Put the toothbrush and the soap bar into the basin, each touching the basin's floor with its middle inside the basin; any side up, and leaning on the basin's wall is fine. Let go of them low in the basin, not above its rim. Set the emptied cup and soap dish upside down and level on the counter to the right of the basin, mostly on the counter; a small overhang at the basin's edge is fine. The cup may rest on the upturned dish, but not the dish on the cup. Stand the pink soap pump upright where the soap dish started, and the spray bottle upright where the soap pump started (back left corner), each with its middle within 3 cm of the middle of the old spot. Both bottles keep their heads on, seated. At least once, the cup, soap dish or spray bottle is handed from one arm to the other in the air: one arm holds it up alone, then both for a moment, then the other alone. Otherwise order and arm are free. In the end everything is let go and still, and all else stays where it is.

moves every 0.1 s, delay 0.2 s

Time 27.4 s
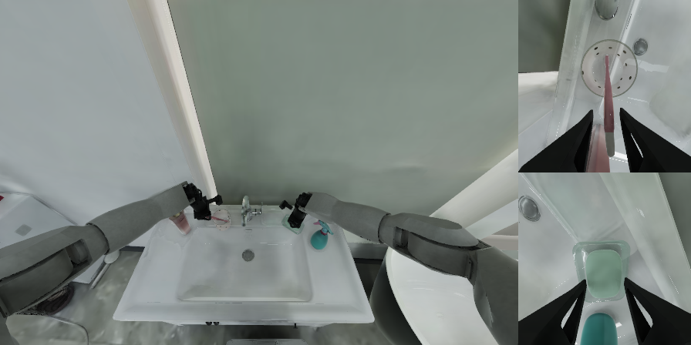C545 R551716369491599507557499582058e611608288 L439697367520598506530500404039e390600272 E500544

R499506497
R500504497499500499480 L499500500500499500461
R500502498499500499480 L499500500500499500461
R500501499500500500486 L499501500500499500476
R500501499500500500486 L499501499500499500490
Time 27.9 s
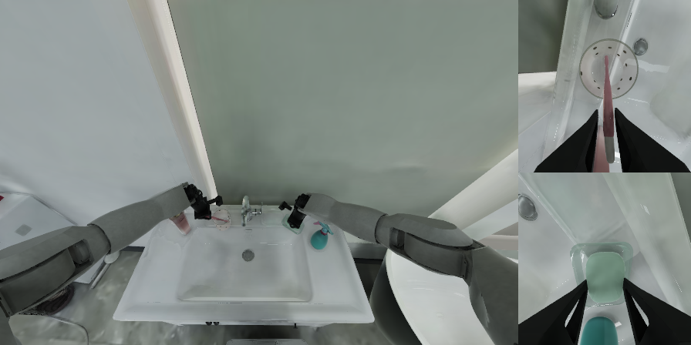C545 R551718368492599507557499582053e609609288 L440698366520598506530500404018e390600272 E500544

R500501498499500500486 L499500499500499500490
L499500499500500500490
hold
hold
hold
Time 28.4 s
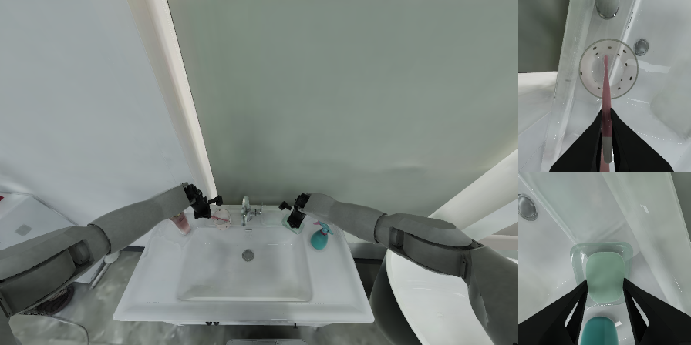C545 R551718369492599506557500582053e609609289 L440698367520598506530500405011e390600272 E500544

hold
R500496501 L499494499
R499492502 L497487498
R498484503 L495474498
R498477504 L493464500
R495474503 L494456504
R496475502 L495453507
R497480500 L497460505
R492487488500501500490 L500466499501500499490
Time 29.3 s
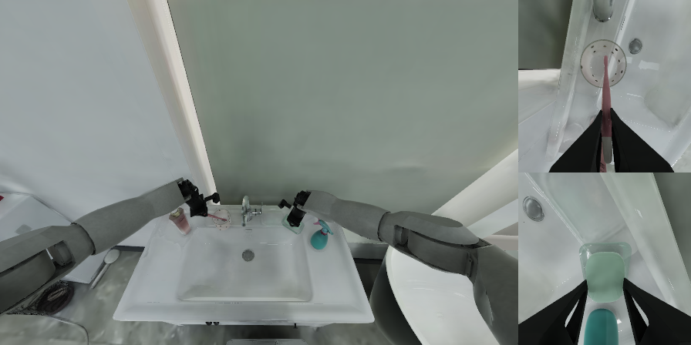C545 R549713368492600506557500582053e611607289 L438687364519598505530499405011e385595269 E500544

R486491479501503500490 L502469494501500498490
R480496469500503501490 L505480485501500497490
R481499465498502501490 L507491481501499496490
R482495472500502501490 L508498478501500496490
R481495479501502501490 L511502471501500495490
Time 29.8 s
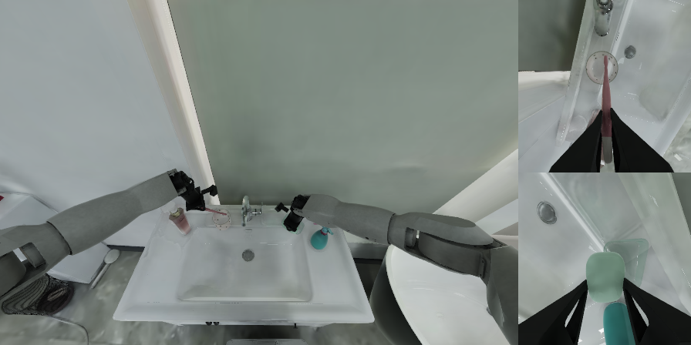C545 R544710360493599507560499580053e616605288 L439674362522597507530500405011e379590266 E500544

R483501476500503500490 L513502467501500494490
R482507471500503500490 L514502464501500494490e487504472
R487506478 L507501478501500496490e492504481
R488512480498501501490 L509503476501500496490
R489516486499503501490 L513504470501501495490
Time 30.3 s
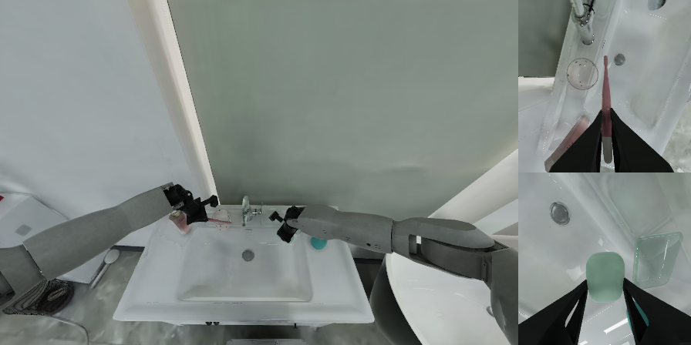C545 R535711346494599508564497577053e617607286 L445675348531595510531500405011e373590255 E500544

R487520487500504501490 L517502464501501493490
R489516486 L510502475501500495490
R490521487499501500490 L509507478501500495490
R491527492499502500490 L513510477503500494490
R490531495500503500490 L517512472503501492490
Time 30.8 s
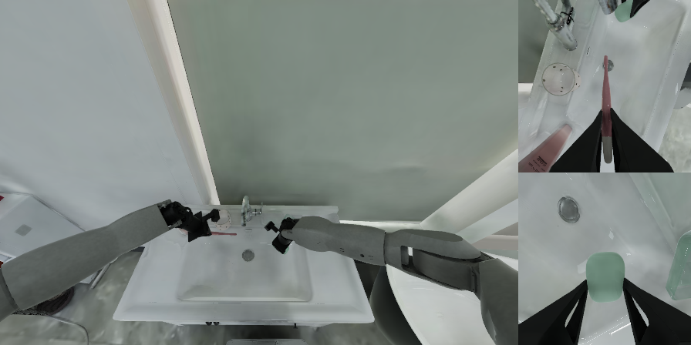C545 R530719338493599507566499575053e614614282 L450679335538592511531498405011e370591246 E500544

R491520494 L511511475500501495490
R493521494500502500490 L508517483500500495490
R493526496 L512521489502500493490
R494532499500502500490 L515526488503500492490
R493521496 L510520489501500495490
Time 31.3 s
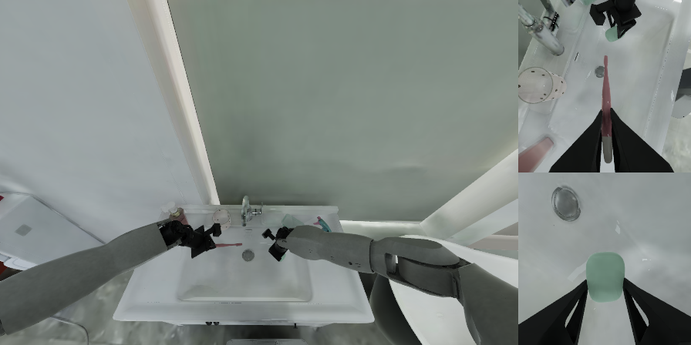C545 R527734335494599508569499572053e606621279 L456686324548586515530500405011e368593240 E500544

R494516496e488512491 L510523491500501495490
R496517499e487513490 L510526498502501494490e511521497
R500522501500502500490 L510531503502500494490e514525497
R499516497 L510525496501500495490
R496510497 L510528492500500496490
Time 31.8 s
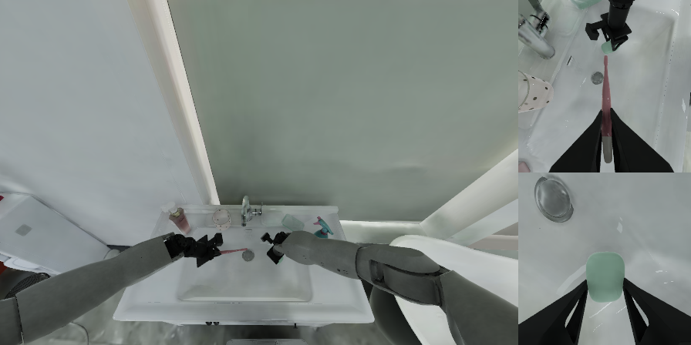C545 R526745335494599508571498571053e598627277 L460699322557580519530501405011e371600238 E500544

R496507500 L510528498502500494490
R495507503 L507534503502500494490
R498504502e494505494 L508523502501500496490
R499503502e495506493 L510523500501500496490
R500506497 L512526500502501494490
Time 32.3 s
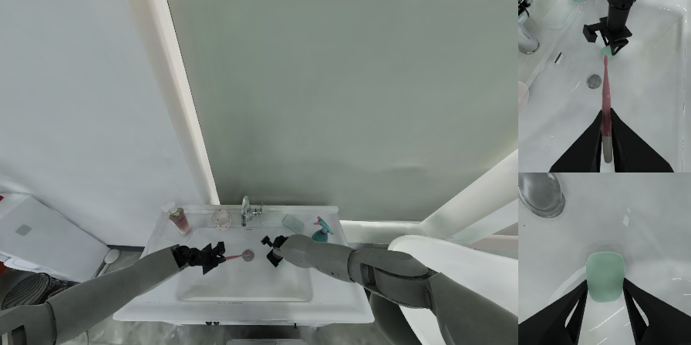C545 R526752335494599508571498570053e594630275 L464715320563575520531499405011e378610237 E500544

R500508496 L509535501502500494490
R498504499 L509524499501500496490
R498499502 L510524499501500496490e519520498
R498497502 L509526502502501495490e523523499
R499497502 L506535502502499496490
